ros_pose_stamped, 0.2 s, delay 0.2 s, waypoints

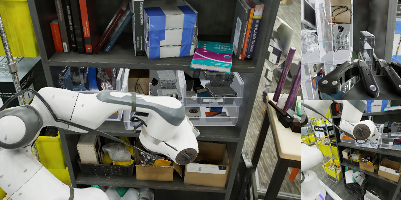R 511 -215 674, 98 21 -5, 6 -1 100, 19. Camera -408 -273 1285, 82 12 -56, 15 -99 0
pose: {position: {x: 0.5113, y: -0.2153, z: 0.6736}, orientation: {x: 0.460, y: 0.560, z: 0.541, w: 0.426}}
gripper: {position: 0.0191}

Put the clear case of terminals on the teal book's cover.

pose: {position: {x: 0.4907, y: -0.2792, z: 0.7736}, orientation: {x: 0.503, y: 0.509, z: 0.496, w: 0.492}}
gripper: {position: 0.0003}
